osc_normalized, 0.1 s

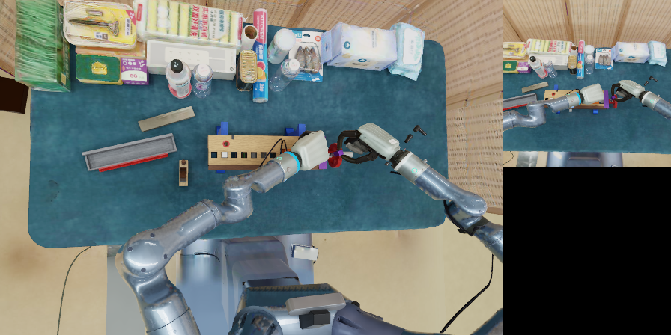R 421 -149 208, -36 79 -51, 92 39 -5, 13, tips -15 99 110, -35 112 138, -40 78 98, -55 78 85, -68 79 71. L 420 -57 157, 1 -7 -100, 30 -95 7, 0, tips -9 101 103, 11 107 141, 17 79 86, 33 80 75, 51 81 71. Camera 352 246 948, 4 -20 -98, -1 -98 20

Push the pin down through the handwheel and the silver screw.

[0.000, 0.000, -0.016, 0.000, 0.000, 0.000, 1.00, 0.000, 0.000, 0.000, 0.000, 0.000, 0.000, 0.000, 0.000, 0.000, 0.000, 0.000, 0.000, 0.000, 0.000, 0.000, 0.000, 0.000, 0.000, 0.000, 0.000, 0.000, 1.00, 0.000, 0.000, 0.000, 0.000, 0.000, 0.000, 0.000, 0.000, 0.000, 0.000, 0.000, 0.000, 0.000, 0.000, 0.000]
